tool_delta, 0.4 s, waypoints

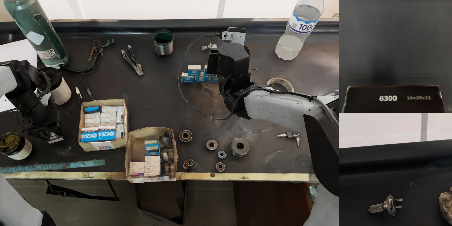R 145 548 528, 4 27 96, 100 5 -5, 48. L -374 669 308, 7 98 -17, 95 -1 33, 35. Camera 708, -3 87 49, 100 3 0

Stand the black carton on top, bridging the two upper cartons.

R526512494509496486499 L460515463502510509495
